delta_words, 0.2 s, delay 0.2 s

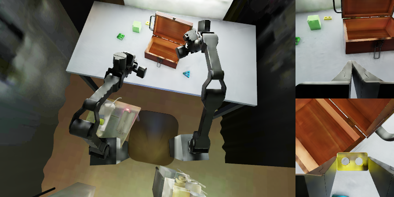R 226 794 555, -24 88 42, 90 4 43, 40. L -67 772 468, 40 52 76, 88 0 -47, 0. Camera 902, 0 95 31, 100 0 0

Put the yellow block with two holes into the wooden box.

R left 103 up 1 away 25 tipaway 2 cw 21 tipleft 8 close 10 L tipaway 0
